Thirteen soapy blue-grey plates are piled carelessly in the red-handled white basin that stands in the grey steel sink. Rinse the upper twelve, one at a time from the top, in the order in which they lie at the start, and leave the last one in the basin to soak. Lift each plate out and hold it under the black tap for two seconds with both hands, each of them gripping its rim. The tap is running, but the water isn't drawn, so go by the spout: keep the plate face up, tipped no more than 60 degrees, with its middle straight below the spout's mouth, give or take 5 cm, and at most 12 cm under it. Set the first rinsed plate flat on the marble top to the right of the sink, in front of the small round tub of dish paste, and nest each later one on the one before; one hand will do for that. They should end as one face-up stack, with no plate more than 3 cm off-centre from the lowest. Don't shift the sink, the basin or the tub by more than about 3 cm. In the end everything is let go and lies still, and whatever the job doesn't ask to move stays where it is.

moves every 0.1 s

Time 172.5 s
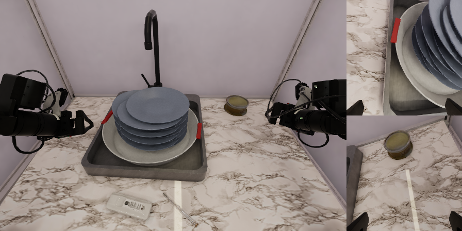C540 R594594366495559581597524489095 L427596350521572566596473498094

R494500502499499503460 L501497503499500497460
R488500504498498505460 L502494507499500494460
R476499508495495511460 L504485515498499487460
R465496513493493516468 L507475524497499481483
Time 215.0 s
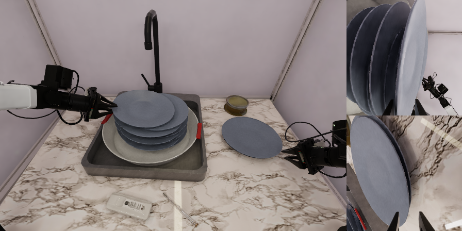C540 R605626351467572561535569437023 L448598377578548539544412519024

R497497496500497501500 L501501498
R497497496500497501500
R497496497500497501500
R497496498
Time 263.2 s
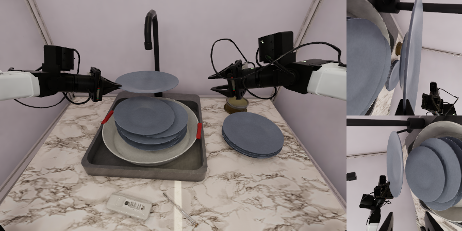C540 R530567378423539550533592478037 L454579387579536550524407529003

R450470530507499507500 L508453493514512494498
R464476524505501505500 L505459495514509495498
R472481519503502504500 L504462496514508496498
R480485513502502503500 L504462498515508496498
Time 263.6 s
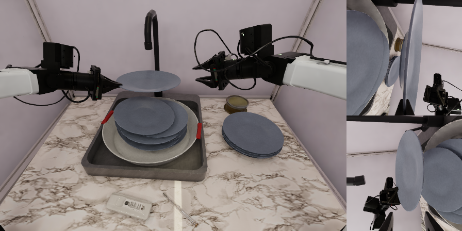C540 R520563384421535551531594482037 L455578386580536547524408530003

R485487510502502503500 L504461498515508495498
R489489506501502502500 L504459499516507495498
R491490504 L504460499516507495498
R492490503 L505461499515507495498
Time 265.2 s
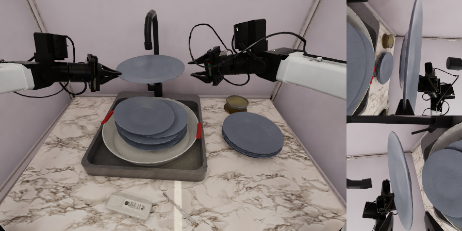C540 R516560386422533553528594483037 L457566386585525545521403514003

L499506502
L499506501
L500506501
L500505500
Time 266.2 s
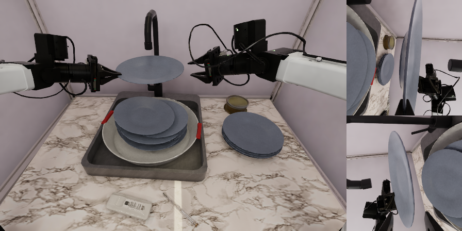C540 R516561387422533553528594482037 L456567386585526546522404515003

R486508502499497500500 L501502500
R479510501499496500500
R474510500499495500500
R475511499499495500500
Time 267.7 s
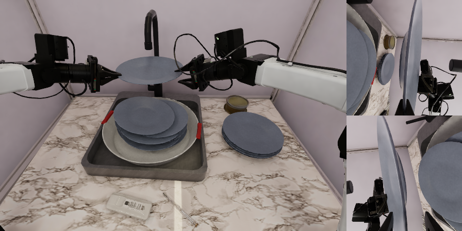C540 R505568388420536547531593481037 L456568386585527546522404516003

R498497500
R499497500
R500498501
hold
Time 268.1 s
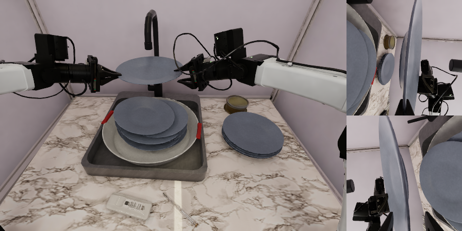C540 R505567388419535547531594482037 L456568386585527546522404516003

hold
hold
hold
hold
R501500500500500501463
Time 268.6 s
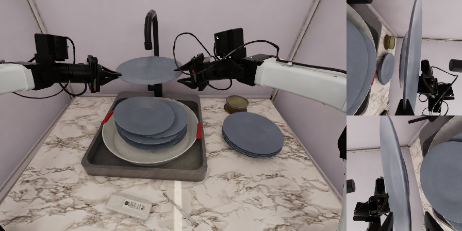C540 R505567388419535547530594483029 L456568386585527546522404516003

R501500500501500502463
R501500500502500504478
R501503500502500505500
R502503499502500505500
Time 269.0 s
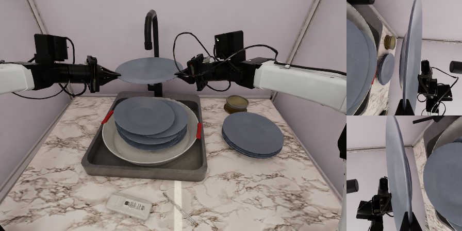C540 R504567389418531548527595485003 L456568386584527547522404517003

R503501498501500504500
R504498497 L501496499
R504496496 L501495498
R504495496 L502495498
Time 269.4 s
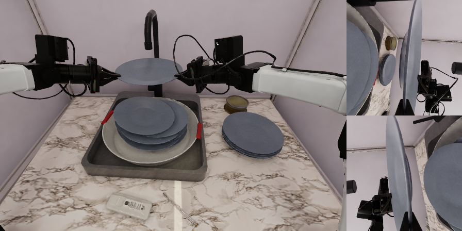C540 R504568389417529548525596486003 L455569387584528547523404517003

R504495496 L501495498
R504495496 L501495498
R504495496 L501495498
R503495496 L501496498
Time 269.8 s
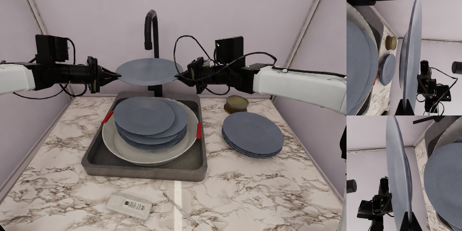C540 R504569388417528549525596486003 L456569386584528547522404517003

R501495496 L500496499
R500495497 L500496499
R500496497 L499496500
R500497498 L499497500
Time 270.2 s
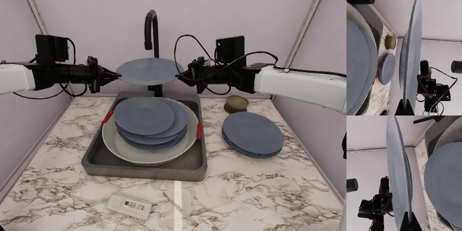C540 R505568388417528549524596486003 L456569386584527546522404517003

R500497498 L499497500
R499498498 L499497500
R499498498 L499498500
R499498499 L499497500
L499498500
L499498500
L499498500
L499498500
L499498500
L500498500
L500498500
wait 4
L499499500501500500522
L499499500500500500522
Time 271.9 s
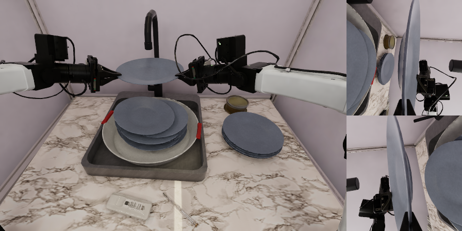C540 R505568387417528547524596484003 L456567386585525546521403514014

L496499500500499501518
R501498503503501499498 L492506500496498502500
R507500502503503498498 L479503499496495504500
R513501500503503498498 L466498497495492506500
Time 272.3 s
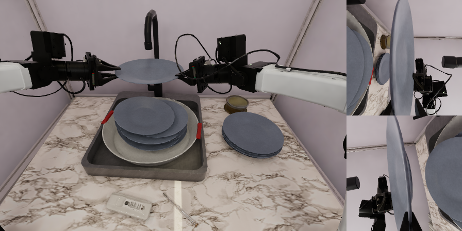C540 R505567387416528546523596483003 L455564385585524547521403511024

R528503495503506498498 L453510491494491510500
R542506491503508498498 L446527487493491514500
R562510487502512498498 L460561484489495515500
R575496489506514501498 L480601483480499516500
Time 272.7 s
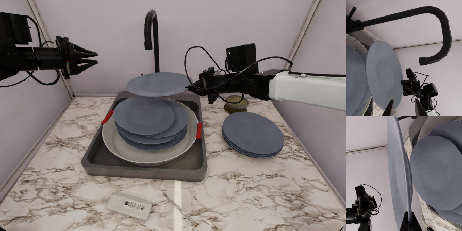C540 R517577380420538546529592474003 L441553382579522558528404497024

R583479487511516503498 L494633485473502515500
R585467486515516505498 L498643485470503514500
R582465485517515505498 L498630487473502511500
R580472485516514504498 L499618489476501509500
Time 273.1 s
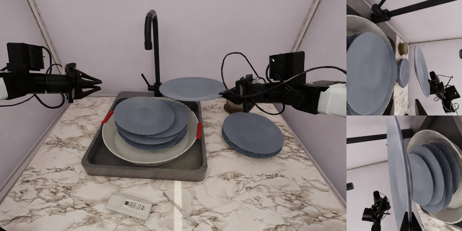C540 R545576373429539559524592469003 L440576379578534553537407505024

R578480485515512503498 L499601491479500507500
R578485484513511502498 L499589491481499505500
R578491483512511501498 L499577491481499504500
R577495481510510501498 L499571490481499504500
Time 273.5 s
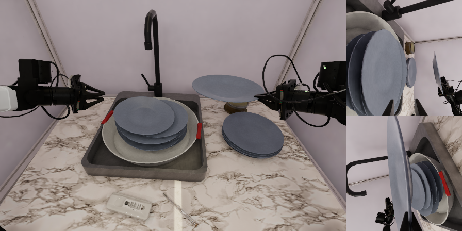C540 R572574366439534572518594471003 L440585379577535553539408504024

R574508480509509500498 L499566489480499503500
R570520480507508499498 L499565488479499503500
R559541484505506498498 L499566487477499503500
R548555488504504498498 L499565486476499503500
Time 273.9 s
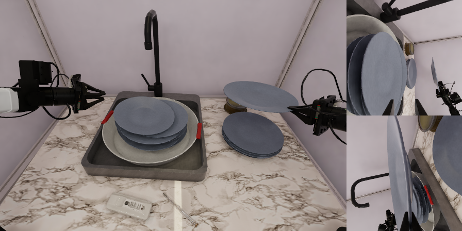C540 R596583359451534580512594468003 L440586380577534554539408501024

R529568496505501497498 L499566486476499503500
R515573504507499496498 L499565486476499503500
R506569510509497495498 L499561486477499503500
R505561512511498495498 L500546487481499503500
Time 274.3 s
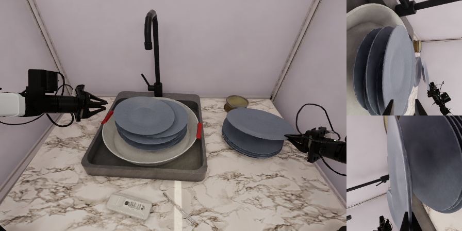C540 R601611356452541578510591459003 L439597379576541550541410513024

R506541514514498494498 L500526489487499502500
R505526515516499493498 L501511492493500501500
R505516512514500494498 L501505494496500500500
R504517507510501496498 L500502496
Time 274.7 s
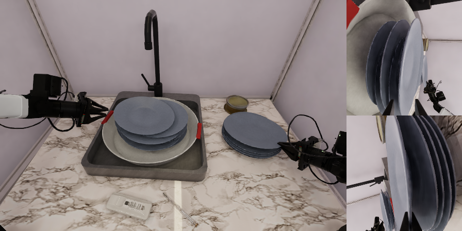C540 R602621359452536580514593467003 L439602377575546547542411520024

R503514503507501497498 L500500497
R502513501504501498498 L501498499
R501510499 L501497500
R501509498 L501496500
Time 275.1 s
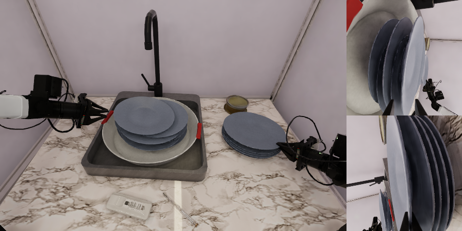C540 R602623360452533581516594471003 L440603376575547546542412521024

R501508497 L500496500
R501508497 L500497501
R501508497 L500496501
R501508497 L500496501
R501507497 L500496501
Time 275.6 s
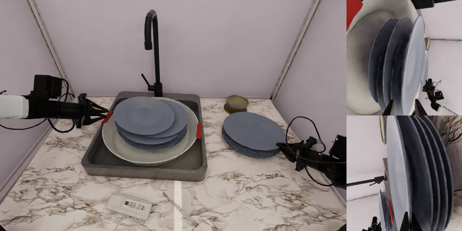C540 R602623360452532582516595472003 L440603376575547546542412521024

R501506498 L500496501
R501505498 L500496501
R501504499 L500497501
R502504499 L500497501
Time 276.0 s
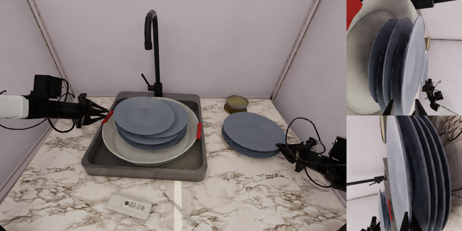C540 R602624360452532582517595473003 L440603376575547546542412521024

R502503499 L500497500
R502503499 L500497500
R501503499
R501503499
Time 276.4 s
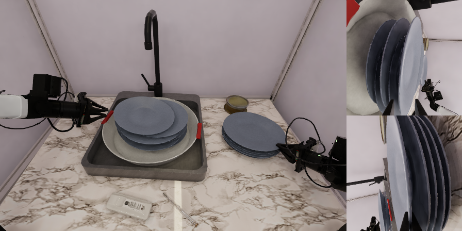C540 R602624360452532582517595473003 L440602376576546547542411520024

R501503499
R501503499
R501503499
R501503499
R501503499
R501503499499501501522 L502502500
R501502499499501501522 L503503500499501500500
R500501500497501500518 L508506500498502500500
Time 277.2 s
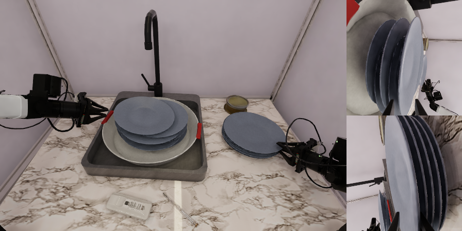C540 R603624360453532582516595472022 L440602376576546547542411520024

R499500501496500498500 L512509500497504500500
R498500501490500495500 L517512500497505501500
R498499501486500493500 L519514502496505501500
R498498502479499488500 L520514503496505501500
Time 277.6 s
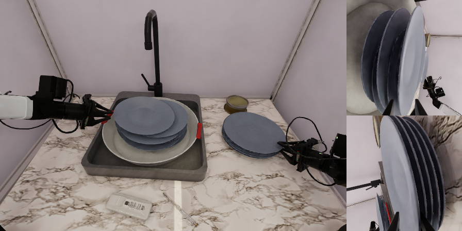C540 R603624360456540580517591463023 L444604375577547542543412520024

R497498502475498484500 L519510505497505500500
R497496502474497483500 L514506506498504500500
R496496499474497482500 L510505506499503500500
R501494488481496487500 L506503506
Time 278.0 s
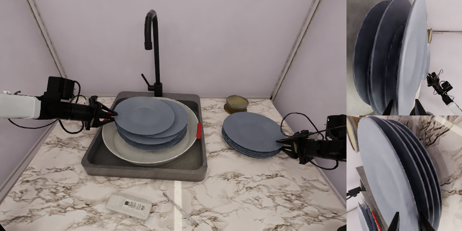C540 R603624361463565566529576442023 L448606375579548539544412520024

R506489479489496491500 L505503505
R509485476496497495500 L504502506
R509481481501497496500 L504502506
R505484488502496497500 L504502506
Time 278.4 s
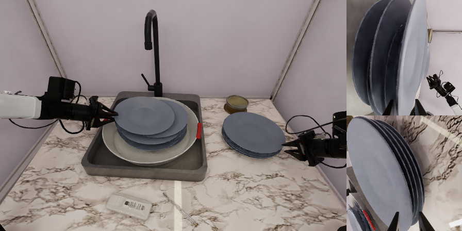C540 R606622355467572561532569435023 L448606375579548539544412520024

R501489491502495498500 L503503505
R498492495502495499500 L503502504
R497490499503495499500 L502502502
R496489502504495499500
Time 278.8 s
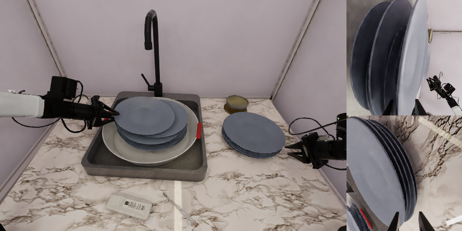C540 R607622352467574559533567434023 L449606377579548538544412520024

R496489503505495499500
R496488504505496499500
R496488504505496500500
R496488504505496500500
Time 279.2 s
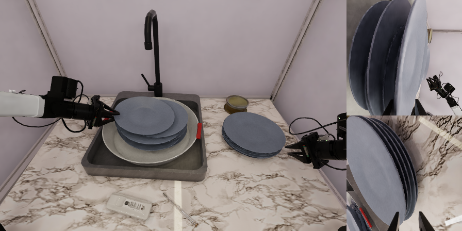C540 R607621352467573559535568435023 L449606377579548538544412520024

R497491504504497500500
R498494504503498500500
R499495503
R500496503
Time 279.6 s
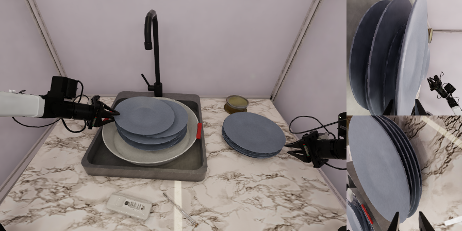C540 R606620352465572560536570438023 L449606376579548538544412520024

R501497503
R501499502
hold
hold
hold
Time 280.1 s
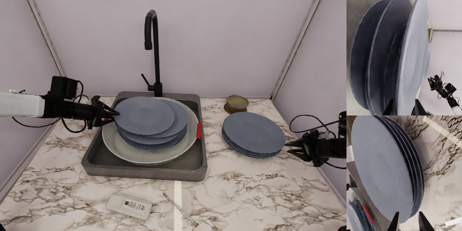C540 R606619353465571561536570438023 L449606376579548538544412520024

R501496500500500500515 L500500500500500500476
R501491500500500500515 L500500500500500500476
R500476500501499501510 L500499500500500500488
R499463499502498502500
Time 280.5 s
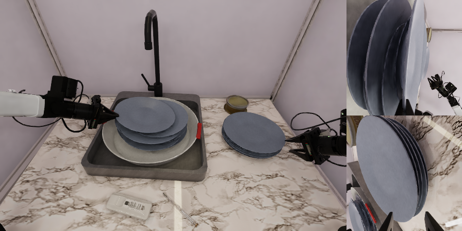C540 R607615354465570562536571440037 L450606377580547537543412519003

R499443497502497503500 L498502499
R498431495502496504500 L498502499
R485426496501493506500 L499498499
R472429496501491507500 L499495499
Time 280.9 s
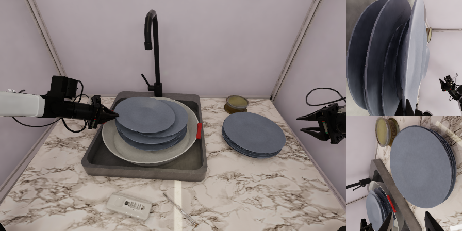C540 R607590358463563568538577449037 L450606377580547537543412519003

R447449501500489510500 L499481500501499501498
R428465506500487511500 L499467501502499500498
R415478513500487513500 L503449506503497496498
R416480520501490512500 L507432511506496492498
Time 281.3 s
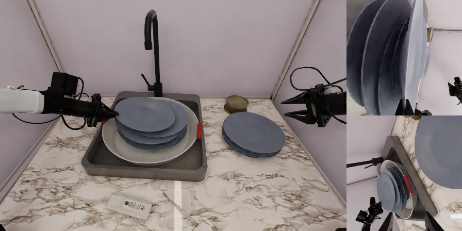C540 R585578359446558561540582458037 L450604377579550536544413523003

R421476530505493511500 L513416519509495485498
R424476537506495510500 L518401526513494479498
R426477541507496510500 L518396525515495478498
R426476542508496510500 L517395523518497479498
